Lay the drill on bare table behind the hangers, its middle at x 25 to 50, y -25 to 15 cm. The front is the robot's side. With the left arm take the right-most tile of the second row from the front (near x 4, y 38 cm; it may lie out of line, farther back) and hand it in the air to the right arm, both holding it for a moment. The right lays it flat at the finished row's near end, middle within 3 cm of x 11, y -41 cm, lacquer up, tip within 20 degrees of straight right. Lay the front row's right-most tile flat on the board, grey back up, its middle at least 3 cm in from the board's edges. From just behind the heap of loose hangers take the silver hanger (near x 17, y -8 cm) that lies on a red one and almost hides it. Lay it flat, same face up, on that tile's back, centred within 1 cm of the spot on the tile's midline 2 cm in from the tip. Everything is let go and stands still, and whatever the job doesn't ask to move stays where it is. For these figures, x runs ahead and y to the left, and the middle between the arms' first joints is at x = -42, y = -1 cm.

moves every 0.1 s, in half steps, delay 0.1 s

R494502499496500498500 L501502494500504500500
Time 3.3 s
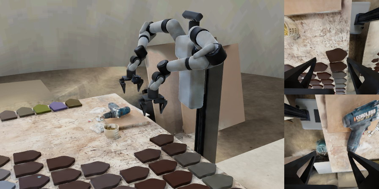C520 R484672743500600497407499464089e514586816 L514673659500600498594501535089e584584628

R489502498492500499500 L498504491501510502500
R483504498486500495500 L498510471500518500500
R477506500482502493500e513484508 L502514459499526498500
R471510502480502493500e513482508 L505518446499532498500e522470509
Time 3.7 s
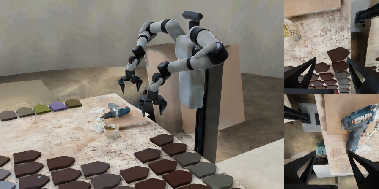C520 R482673742504599490407500463089e515586817 L514674656499600499596502526089e586583629

R468506501478502494500 L507518442500536500500e520472510
R463502498475502494500 L498514434498538501500
R463506498474502492500 L494512435497538502500
R471514502474502489500 L499516438500538500500
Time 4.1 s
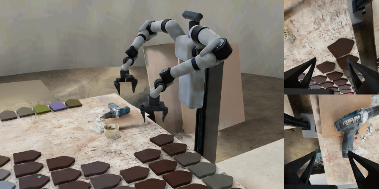C520 R476674741509596474407499464089e517585818 L515678644499600499600501501089e590579630

R472512499474502489500 L506520441502538499500
R469510498476502491500 L506524438500538500500
R470510497474502489500 L504524442500538500500
R471510494474500489500 L501522444500538500500
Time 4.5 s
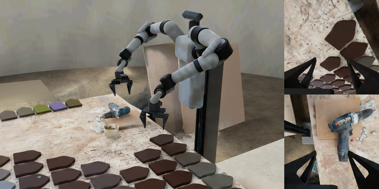C520 R469675740515589457406499465089e516588819 L516681631500600499597500475089e590579629

R472512496474500489500 L499522446502540499500
R476512491473500488500 L498524451503540500500
R476510491473500488500 L500526453503538500500
R485506494484500492500 L500518477502524499500
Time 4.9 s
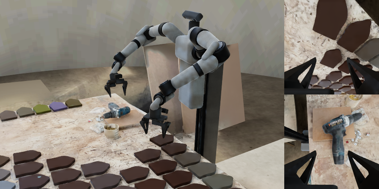C520 R462678740522578441406500466089e514594819 L517685617500600498585499447089e587583628

R490506493486498495500 L498524487502518499500
R490502490484498495500 L494528489503520500500
R485504496486500495500 L499530486503516500500
R492504496491500494500 L502530496503510500500
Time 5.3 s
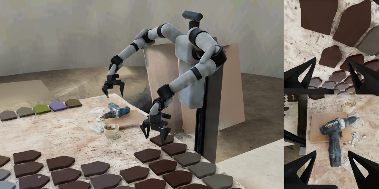C520 R459678740524572435406500466089e513598818 L517688613500600498580498440089e584587627

R494500492490500497500 L498526504503506500500
R494498492492500499500 L496524505503506500500
R496500495493500498500 L496520505
R498500497493500498500 L496516505
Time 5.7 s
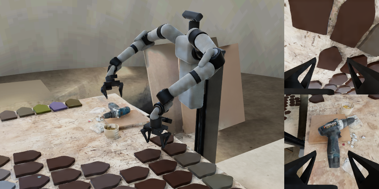C520 R458679739525568431406501466089e512601817 L517692611500600498578499437089e582590627

R498498497 L498512507
R498500497 L498512507
R495498496494498499500 L498512507
R495498496493498498500 L500514507
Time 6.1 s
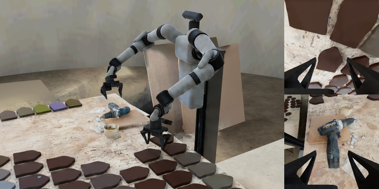C520 R457679739526566430406501466089e512602816 L517694611500600498577499437089e581591627

R498500497 L498512507
R501500494 L498508507
R499496496 L496504505
R499496498 L496504505
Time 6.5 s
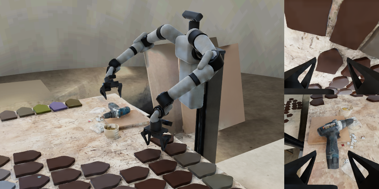C520 R457680739527565429406501466089e511604816 L517696611500600498577499436089e581592627

L496504505
L498504507
L499502506
hold
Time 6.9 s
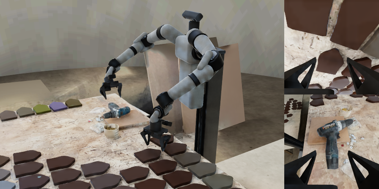C520 R457679739527565429406501465089e511604816 L517696612500600499577499436089e581592627

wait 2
R502506493 L499508506
R506514488 L498516507502502499500
R511530474 L500526507
R515544464 L500530503
